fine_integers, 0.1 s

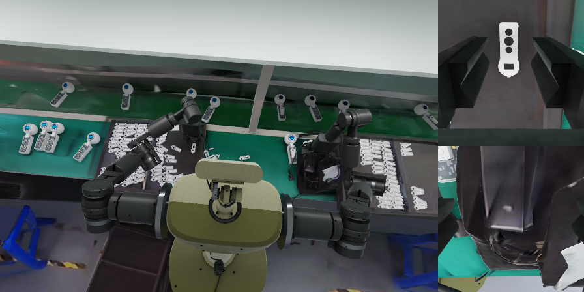R 403 -425 112, 1 0 -100, -3 -100 0, 78. L 465 184 58, 0 0 -100, -4 -100 0, 32. Camera -199 12 1249, 48 3 -88, 9 -100 2
40268,-42523,11228,31390,-512,182,7760,46490,18364,5802,31369,-606,70,3239

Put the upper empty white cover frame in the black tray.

40271,-42523,11231,31381,-520,179,7760,46444,18064,5815,31334,-643,61,3437
